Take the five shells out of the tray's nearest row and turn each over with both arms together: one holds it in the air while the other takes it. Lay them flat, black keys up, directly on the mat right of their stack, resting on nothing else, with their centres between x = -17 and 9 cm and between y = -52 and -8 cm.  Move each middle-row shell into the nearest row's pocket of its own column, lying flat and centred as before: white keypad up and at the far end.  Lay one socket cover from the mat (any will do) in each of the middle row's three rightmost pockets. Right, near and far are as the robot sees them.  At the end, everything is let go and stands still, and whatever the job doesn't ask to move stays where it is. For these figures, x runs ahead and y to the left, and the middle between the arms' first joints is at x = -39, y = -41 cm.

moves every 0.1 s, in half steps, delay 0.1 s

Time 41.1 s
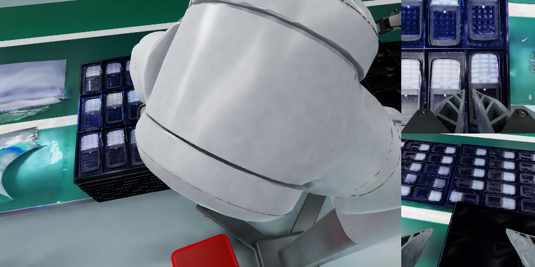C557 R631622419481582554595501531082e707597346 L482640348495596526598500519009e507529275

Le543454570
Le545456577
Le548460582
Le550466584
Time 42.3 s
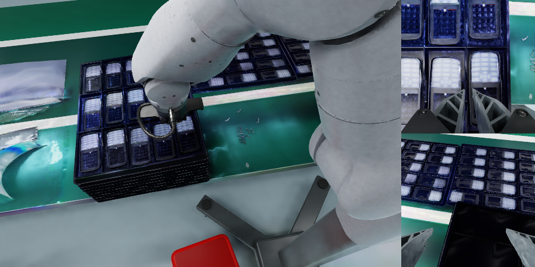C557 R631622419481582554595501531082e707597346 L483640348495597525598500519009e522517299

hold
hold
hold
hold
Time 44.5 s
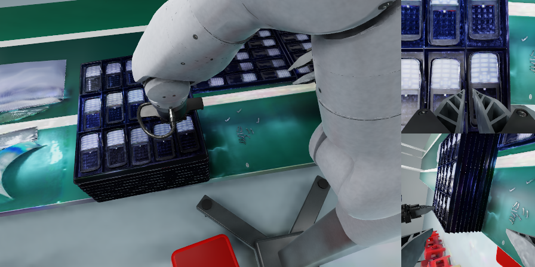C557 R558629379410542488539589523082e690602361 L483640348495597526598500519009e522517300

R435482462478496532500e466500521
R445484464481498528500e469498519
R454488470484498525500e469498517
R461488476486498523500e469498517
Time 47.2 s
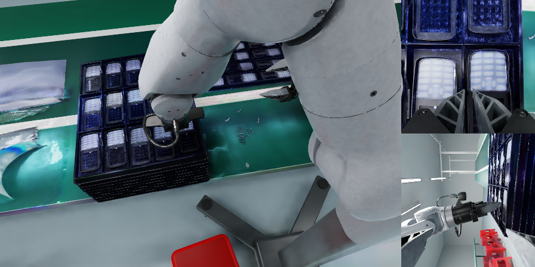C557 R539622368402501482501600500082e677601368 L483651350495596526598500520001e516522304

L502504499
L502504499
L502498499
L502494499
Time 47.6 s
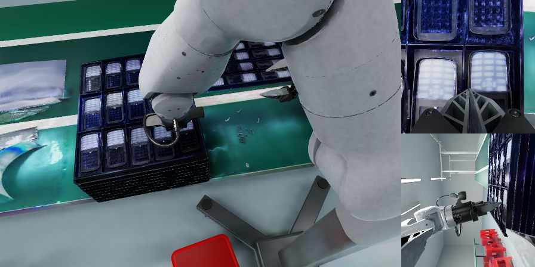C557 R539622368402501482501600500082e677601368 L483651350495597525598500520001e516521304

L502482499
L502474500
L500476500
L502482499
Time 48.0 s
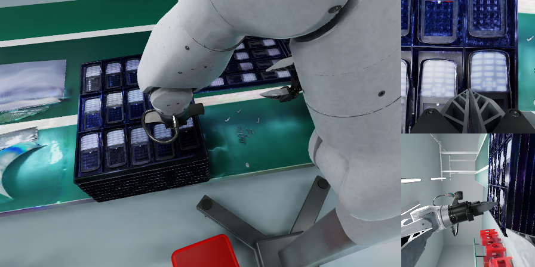C557 R539622368402501482501600500082e677601368 L483647350495597525598500520001e518520304

L502490499
L502496499
L503500497
hold
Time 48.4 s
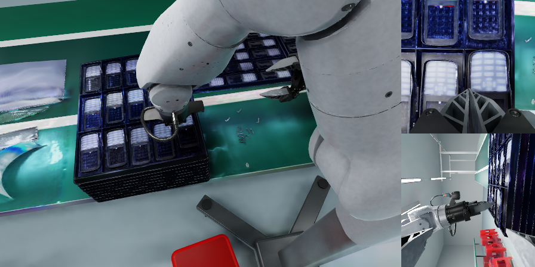C557 R539622368402501482501600500082e677601368 L483645349495597525598500520001e519519302

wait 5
L511494505500500498499
L522488510
L535480519506502483499
L542476521511504470499
L532478522514502466499
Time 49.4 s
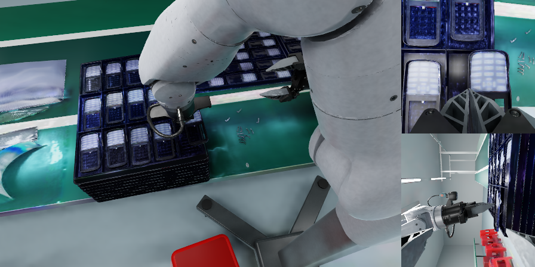C557 R539622368402501482501600500082e677601368 L491642352508596528597487518001e519519300

L528482519513502464499
L528484519511502464499
L528486519511500464499
L529486517511500464499
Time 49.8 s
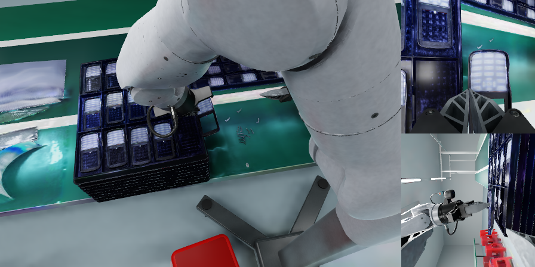C557 R539622368402501482501600500082e677601368 L499638356534587535590459514001e511523296

L529488517509498463500
L531488518509498463499
L533490518509498463500
L533492518509496463500
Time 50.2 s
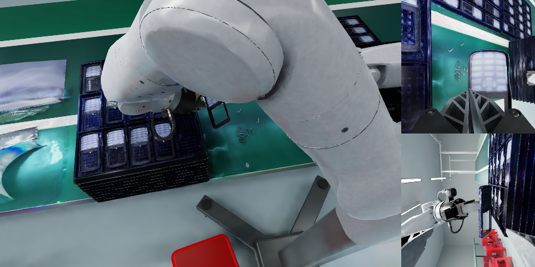C557 R539622368402501482501600500082e677601368 L506635359556572541575435511001e503530294

L533492518509494463499
L533492518507492461500
L533492518507492461499
L533492518509492463499
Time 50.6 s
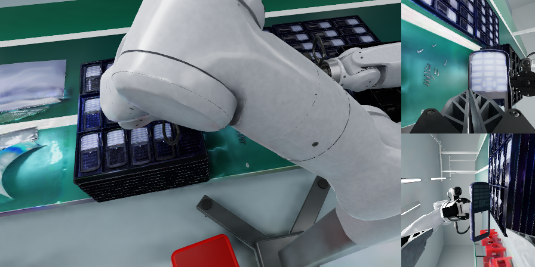C557 R539622368402501482501600500082e677601368 L513633362570554547557418510001e497538293

L533492518509490463499
L533492518509488463499
L533494518509488463499
L535494517511488464499
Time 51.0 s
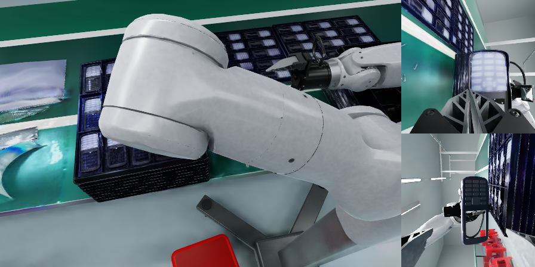C557 R539622368402501482501600500082e677601368 L519630366578531555532406508001e491548291

L535494517511488464499
L537492517510488465499
L537492517510490467499
L524496510505494481499
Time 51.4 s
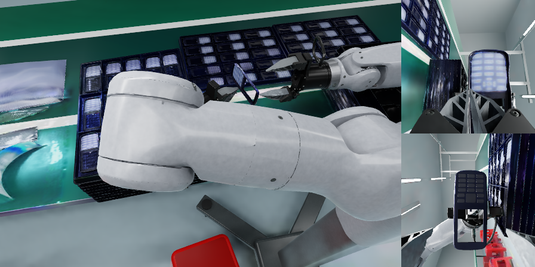C557 R539622368402501482501600500082e677601368 L528628370577504563505400501001e486560287

L519498509502496490499
L522498511
L517498508
L513498507
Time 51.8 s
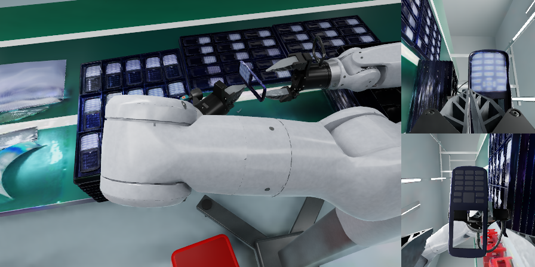C557 R539622368402501482501600500082e677601368 L531628371577501564501400500001e485564286

L515502508
L511500505
L507500504
L509500506
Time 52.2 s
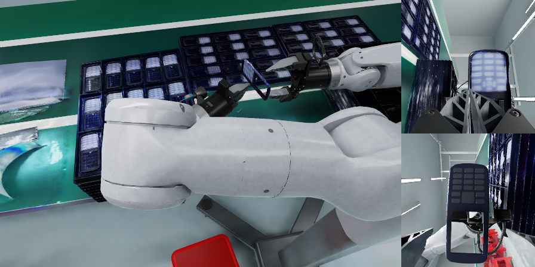C557 R539622368402501482501600500082e677601368 L533628372577501564501400500001e485565286

L509500506
L509500506e498514493
L511500507
L509498504
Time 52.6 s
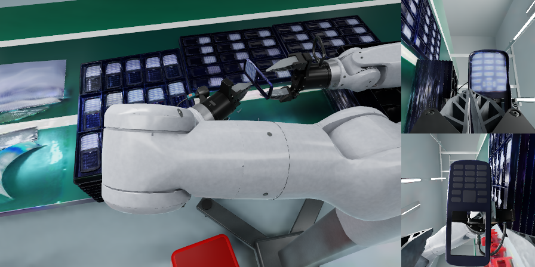C557 R539622368402501482501600500082e677601368 L535628373576501564501400500001e485566285

L503500503
hold
hold
hold
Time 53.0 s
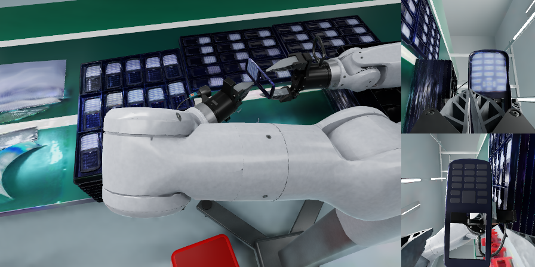C557 R539622368402501482501600500082e677601368 L536628373577501564501400500001e485567285

hold
R500502500500500502460
R500502500500500502460
R500504498500500500468
R500502498500500500485
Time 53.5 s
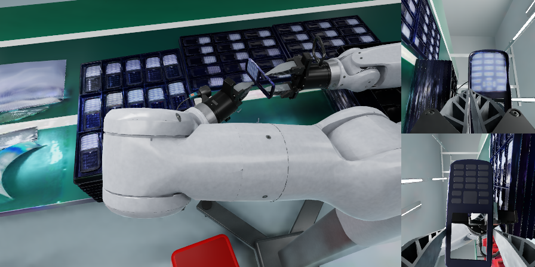C557 R539621369402500482500600500051e677601368 L536628374576501565501400500001e485567285

R500502498500500500486
R500502498500500500486
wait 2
L500498500500500498514
L500498500500500498509
L491500502
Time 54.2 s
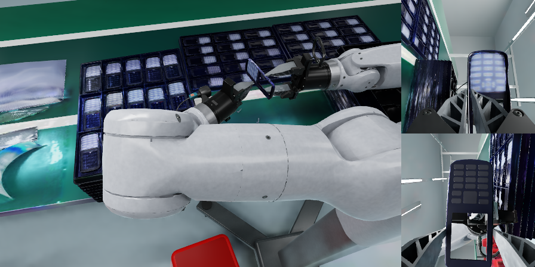C557 R539622368402500482500600500051e677601368 L536628374576500565500400500007e485567285

L483504502
L468508505498498510500
L455512506493496519500
L453514507489494528500
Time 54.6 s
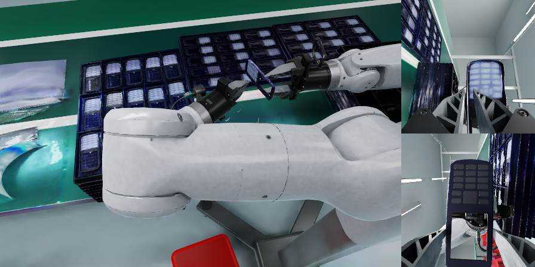C557 R539622368402500482500600500051e677601368 L530629375575505566505400502010e486564286

L457514506486492534500
L462510503485494536500
L465508502485494536500
L464508504484496533500
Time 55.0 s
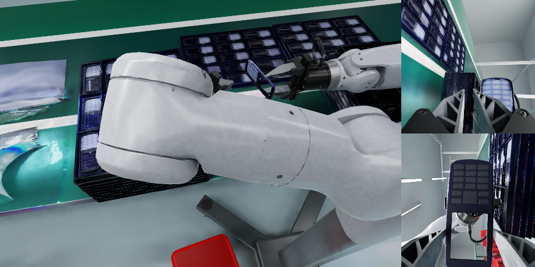C557 R539622368402500482500600500051e677601368 L521632377566530569530405513010e490550289

L465510502482496533500
L462508503481498535500
L462508503481500535500
L462506505484502533500
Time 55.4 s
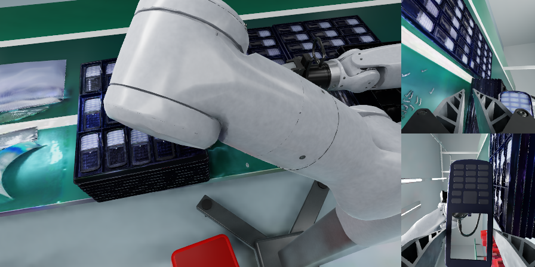C557 R539622368402500482500600500051e677601368 L513634378556551565549416524010e496540292

L464508504482504533500
L462510503481504535500
L460508503481506535500
L460510503480508532500
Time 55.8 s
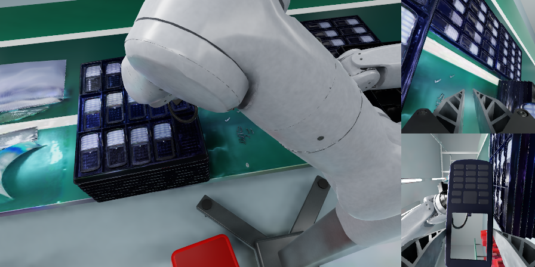C557 R539622368402500482500600500051e677601368 L504636379540573555570437533010e503532297

L460510505482510533500
L460510503484512533500
L460510503482514533500
L462510503482514533500
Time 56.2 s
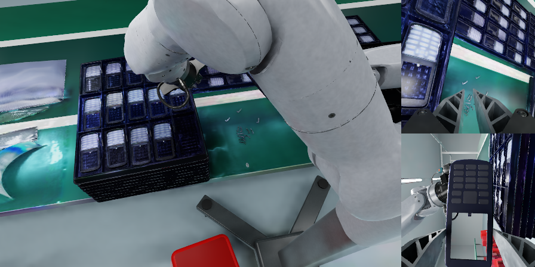C557 R539622368402500482500600500051e677601368 L497637380527585544583456534010e508528303

L462510505484514533500
L462512503486516534500
L462512503486516534500
L462512503487516530500
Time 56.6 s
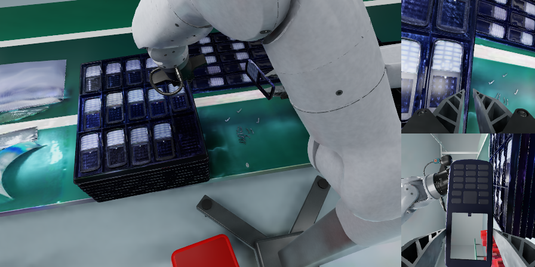C557 R539622368402500482500600500051e677601368 L489639381509594533594481528010e513526311

L464514504489514528500
L477510501494508517500
L484508500496504507500
L477510503497502505500
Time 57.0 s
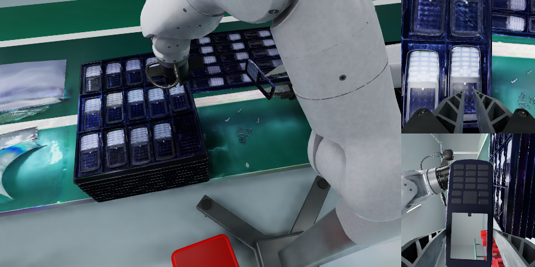C557 R539622368402500482500600500051e677601368 L483641382497596527598497521010e516526317

L484508500
L488508499
L486510499
L490508498
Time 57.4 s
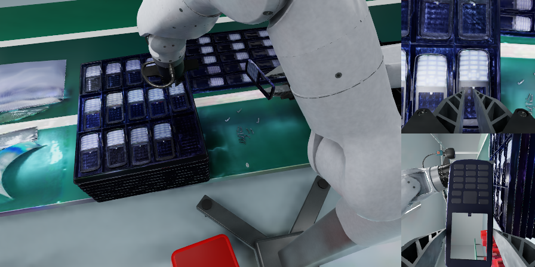C557 R539622368402500482500600500051e677601368 L480642382495596526598499520010e516527318

L492508498
L490510500
L492510498
L494510499
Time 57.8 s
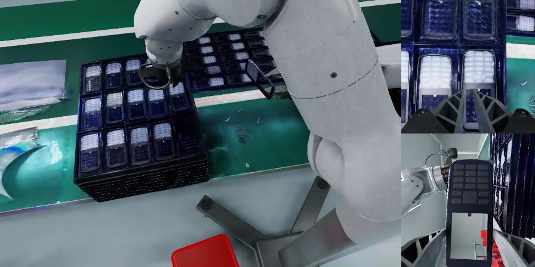C557 R539622368402500482500600500051e677601368 L478644383495596526598499521010e514529319

L494512499
L495510497
L497506497
hold
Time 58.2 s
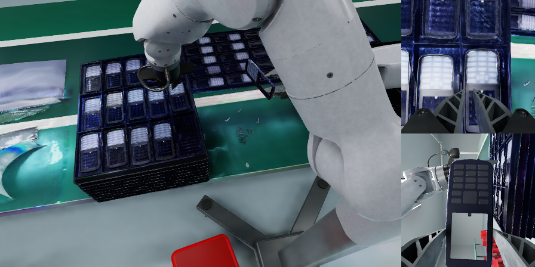C557 R539622368402500482500600500051e677601368 L477645383495596526598499521010e514530320

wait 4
R498504500500500498490e498500501
R491516496502500492490e491498504
R482534489504500484490e484496508
R474550479506500477490e474494512
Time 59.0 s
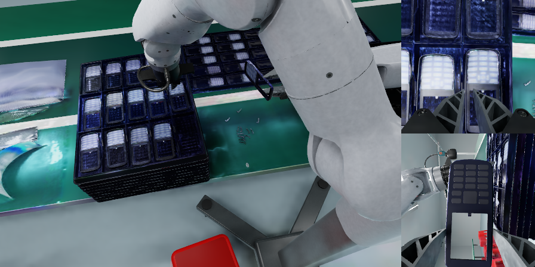C557 R538625368402506483506600501051e675601369 L477646382495597526598499520010e514530320

R471564475509500471490e466492514
R473574469510498465490e459490515
R475584465512498460490e453488517
R484590465513500456490e449484516
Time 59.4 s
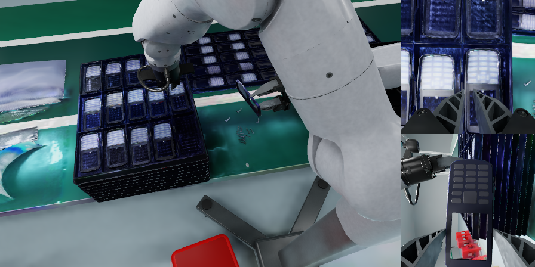C557 R533641364406532486531595508051e668599372 L477646382495597526598499520010e514530320

R494596466514500452490e445482515
R508598469517500448490e441480515
R523596473517500447490e439476512
R537590476517502447490e438474510
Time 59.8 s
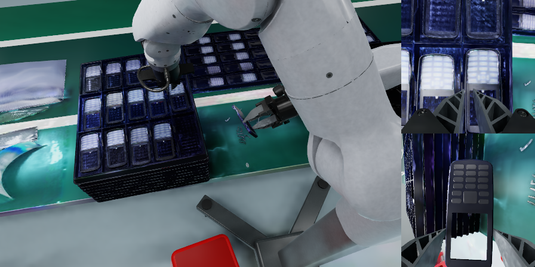C557 R534660360422562492561578515051e658596374 L477646382495597526598499520010e514530320

R549582483519504447490e439474506
R559570487521502447490e439476504
R568558492520504449490e442476500
R571546495520506451490e445476499
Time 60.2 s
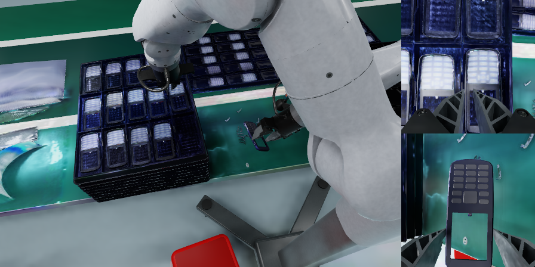C557 R546676359453588506587545520051e647591375 L477646382495597526598499520010e514530320

R575536497519506455490e450476496
R568524500516506461490e456478496
R564516501515504464490e462482495
R551508502513504472490e470486495
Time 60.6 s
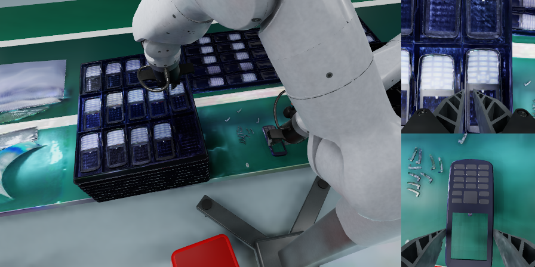C557 R562683359483597519597513518051e638586375 L477646382495597526598499520010e514530320

R539504501509504481490e479488495
R522502501505502489490e488492497
R510502500503500495490e494498499
R504502499
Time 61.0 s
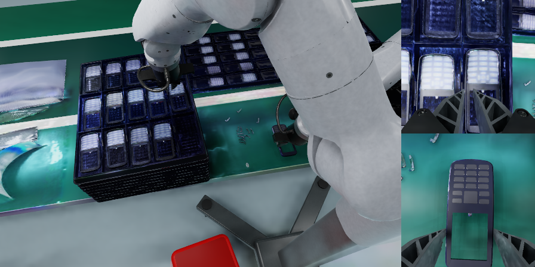C557 R568684360495597525599501516051e634584374 L477646382495597526598499520010e514530320

hold
hold
hold
hold
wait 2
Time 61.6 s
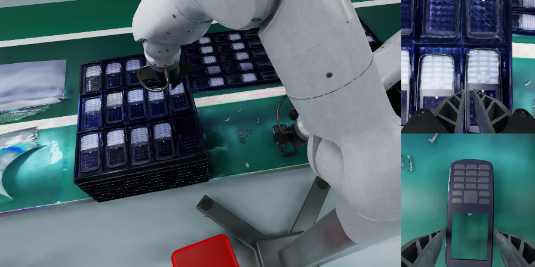C557 R569684360496597525599500516051e634585374 L477646382495597526598499520010e513530320

hold
R500506500 L499508504
R500514500 L499514506
R500520498e511538498 L498518508
R500522498e513544499 L496520507500502500500
R500520492 L497518503
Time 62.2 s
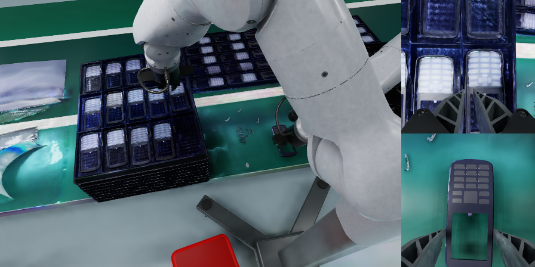C557 R569687360496596526599500517051e634588374 L476649384495597525598499520010e512532322

R499514498 L500516500
R498510500 L500510502
R500508498 L500508502
R500504498500498500516e506516499 L500504502500500502490
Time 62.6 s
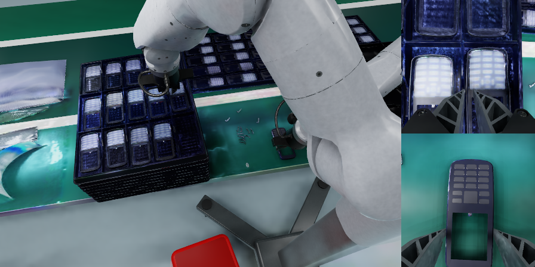C557 R569689360496597526599500516051e635591374 L476651384496597525598499519009e512534323

R500502500500498500516e508516500 L500504500500500500491
R499502498498502500511 L504504499
L504504499
R498490500 L504498499
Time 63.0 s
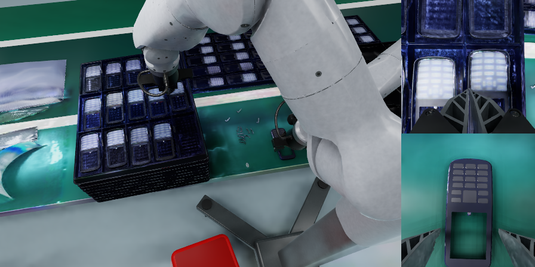C557 R569690360496596526599499517065e635593373 L476651384495597525598500519001e512534323

R498482500 L504494499
R500466502 L504484499
R500452502 L502474499
R497454503 L502474500
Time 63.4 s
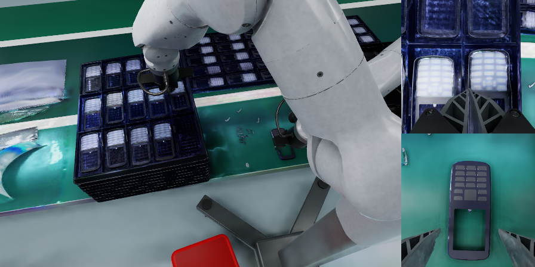C557 R569685359496597525599499517065e636591374 L476649384496597525598499519001e512533322

R499464506 L502478500
R501482504 L502488500
R499492504 L500496500
hold
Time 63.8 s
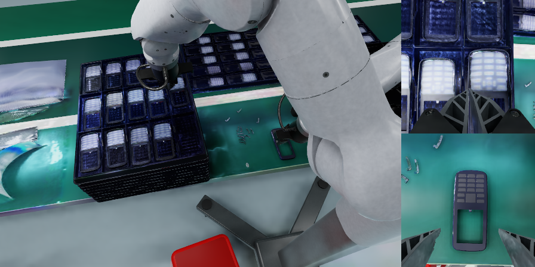C557 R569679359496597526599500516065e637588375 L476646384496597526598499519001e513531321

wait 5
L503498488
L506498475
L511498453
L513498437
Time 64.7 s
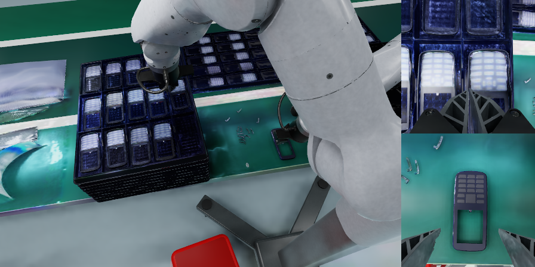C557 R568679360496597526599500516065e637587375 L477646380496597525598499519001e513529318

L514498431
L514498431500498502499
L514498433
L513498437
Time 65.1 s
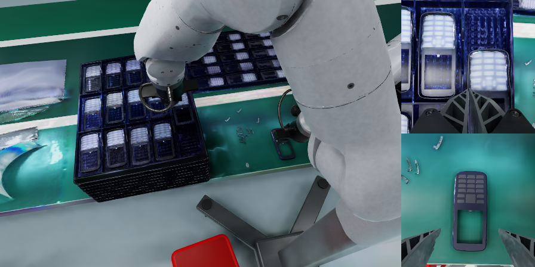C557 R568679360496597526599500516065e637587375 L480646366495597525598500519001e515524310

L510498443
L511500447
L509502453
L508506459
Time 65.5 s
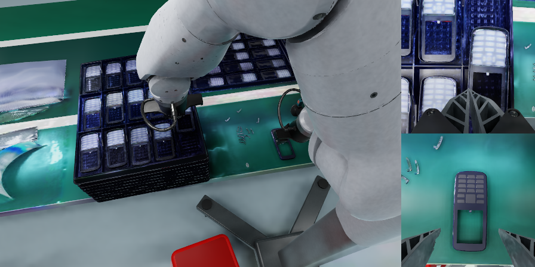C557 R568679360496597526599500516065e637587375 L483646354495597525598500519000e517521304

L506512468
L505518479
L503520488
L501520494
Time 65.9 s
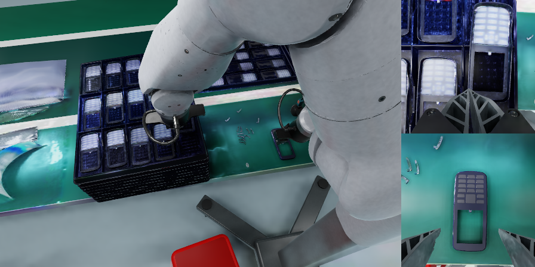C557 R568679360496597526599500516065e637587375 L483648349494597525598500520000e517520302

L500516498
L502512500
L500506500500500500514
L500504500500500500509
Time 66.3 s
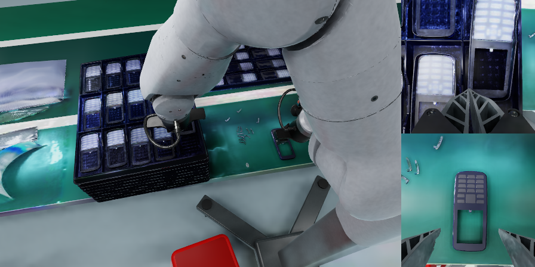C557 R568679360496597526599500516065e637587375 L484651348495597525598500520002e515522302

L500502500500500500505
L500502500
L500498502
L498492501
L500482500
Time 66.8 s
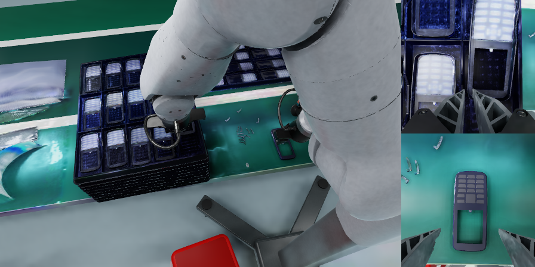C557 R568679360496597526599500516065e637587375 L484651348495597525598500520009e516521302

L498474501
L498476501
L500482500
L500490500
